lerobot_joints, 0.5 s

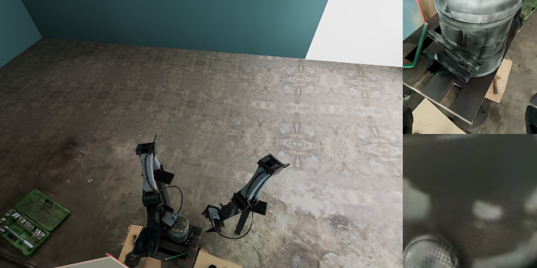R joints 28 99 68 -47 -20 -50, 281 -95 93, 1 39 -92, 99 -16 -6, 64. L joints -32 64 15 14 22 13, 220 100 98, 45 -72 -53, -84 -54 2, 93. Camera 619 210 1324, -62 -21 -76, -32 95 0
{"right_j1.pos": 28.1, "right_j2.pos": 99.1, "right_j3.pos": 67.5, "right_j4.pos": -46.7, "right_j5.pos": -19.8, "right_j6.pos": -49.8, "right_grip.pos": 65, "left_j1.pos": -31.7, "left_j2.pos": 63.5, "left_j3.pos": 14.7, "left_j4.pos": 14.1, "left_j5.pos": 21.9, "left_j6.pos": 13.2, "left_grip.pos": 95}

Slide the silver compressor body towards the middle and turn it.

{"right_j1.pos": 23.2, "right_j2.pos": 115.0, "right_j3.pos": 90.4, "right_j4.pos": -58.9, "right_j5.pos": -21.6, "right_j6.pos": -83.2, "right_grip.pos": 24, "left_j1.pos": -31.6, "left_j2.pos": 63.3, "left_j3.pos": 14.7, "left_j4.pos": 14.7, "left_j5.pos": 21.9, "left_j6.pos": 13.5, "left_grip.pos": 95}
